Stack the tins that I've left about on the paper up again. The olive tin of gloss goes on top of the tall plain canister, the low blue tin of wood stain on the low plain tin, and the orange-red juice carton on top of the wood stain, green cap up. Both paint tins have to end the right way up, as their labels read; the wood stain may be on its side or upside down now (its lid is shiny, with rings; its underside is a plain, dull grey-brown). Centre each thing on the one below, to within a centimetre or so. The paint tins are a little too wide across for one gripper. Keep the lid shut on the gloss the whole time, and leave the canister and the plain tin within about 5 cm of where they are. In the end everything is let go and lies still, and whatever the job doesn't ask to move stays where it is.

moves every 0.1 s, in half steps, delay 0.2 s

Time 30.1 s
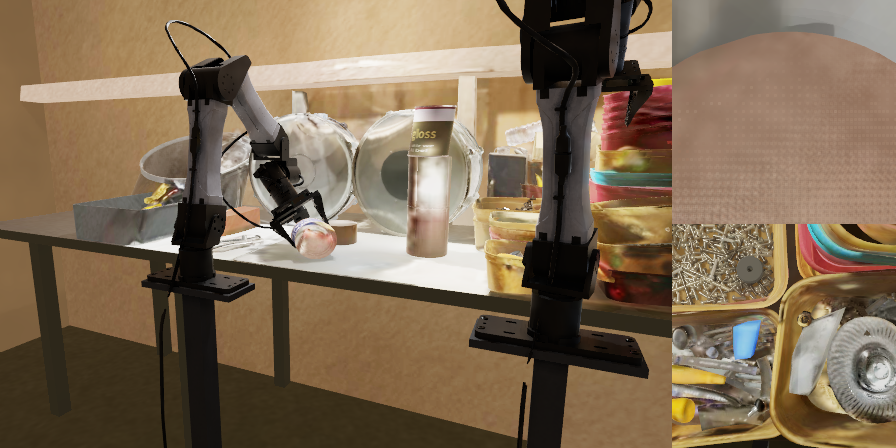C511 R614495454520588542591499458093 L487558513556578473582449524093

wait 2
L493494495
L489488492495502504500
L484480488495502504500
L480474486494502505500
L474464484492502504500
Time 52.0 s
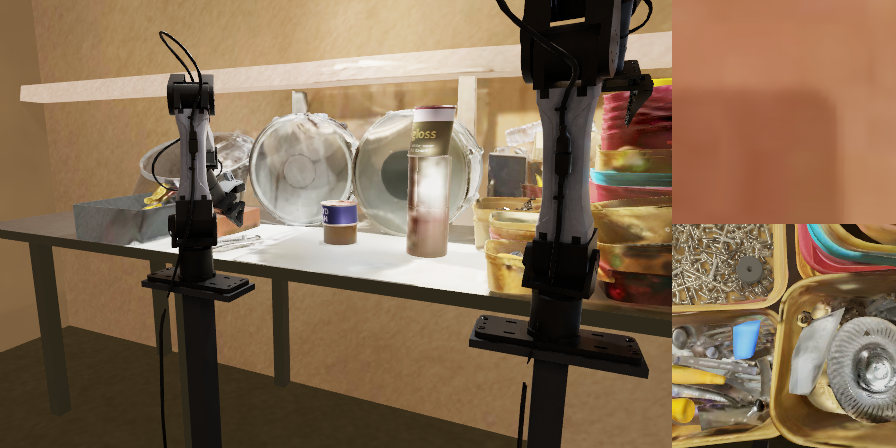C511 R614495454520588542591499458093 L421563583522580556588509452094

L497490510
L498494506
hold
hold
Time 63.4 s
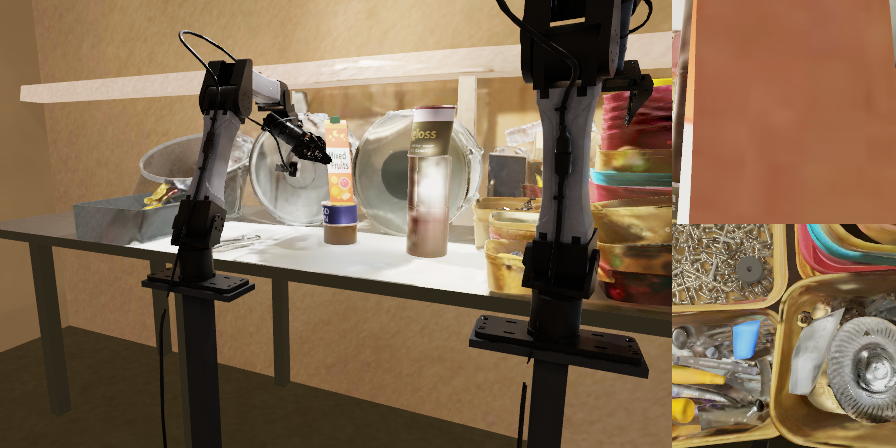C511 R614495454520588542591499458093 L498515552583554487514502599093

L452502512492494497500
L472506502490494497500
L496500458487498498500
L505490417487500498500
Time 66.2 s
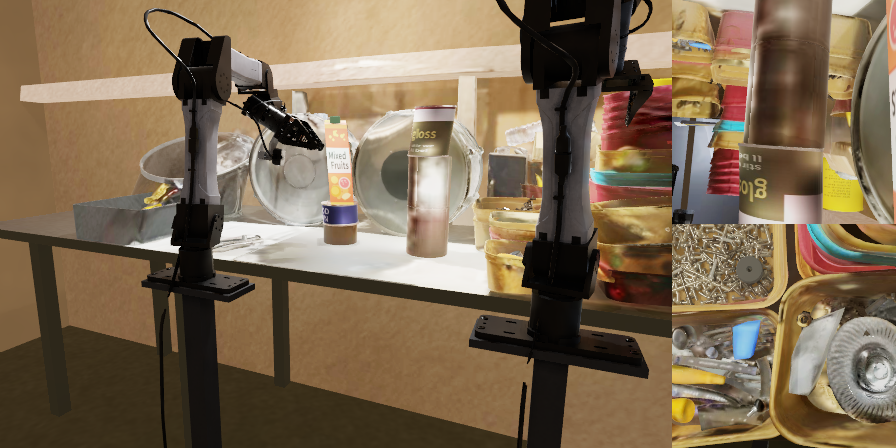C511 R614495454520588542591499458093 L491506532584552488512504599093

hold
hold
hold
hold
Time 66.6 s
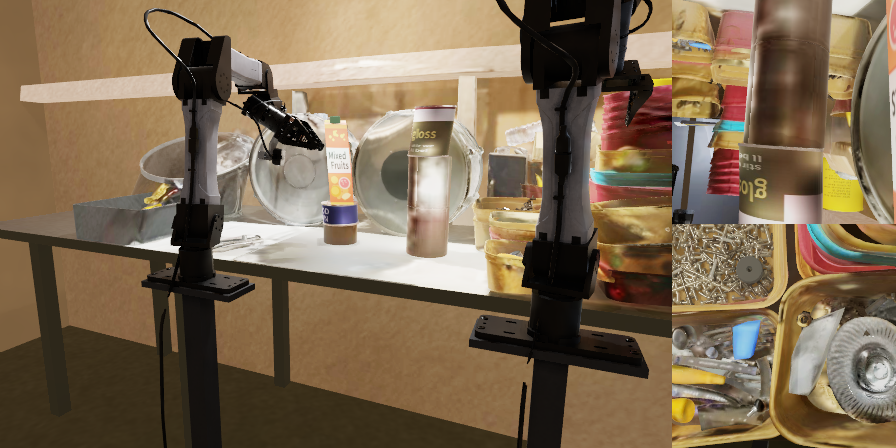C511 R614495454520588542591499458093 L491506532584552488512504599093

done
